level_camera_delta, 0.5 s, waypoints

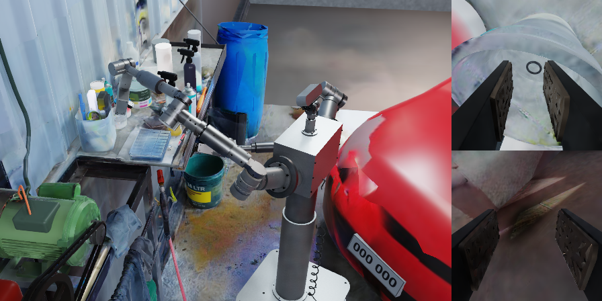R -236 1233 1863, -88 -40 -26, 44 -46 -77, 44. L -485 1014 1763, -33 92 21, 9 25 -96, 23. Base. Camera 1062, 0 56 83, 100 0 0

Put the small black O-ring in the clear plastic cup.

R500500500499500500501 L517457491500500500499
